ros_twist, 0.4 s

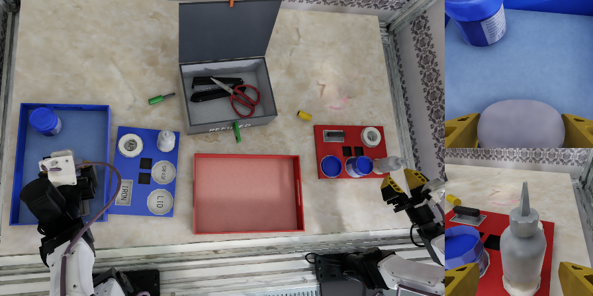R 235 -446 80, 95 24 -21, 25 -97 1, 59. L 287 411 36, 75 10 -65, 13 -99 -1, 58. Camera 153 202 860, 20 -19 -96, -5 -98 19

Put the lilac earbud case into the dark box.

right_twist: {linear: {x: 0.000, y: 0.000, z: 0.000}, angular: {x: 0.00, y: 0.00, z: 0.00}}
right_gripper: {position: 0.060}
left_twist: {linear: {x: 0.000, y: -0.001, z: -0.002}, angular: {x: 0.00, y: 0.00, z: -0.01}}
left_gripper: {position: 0.076}
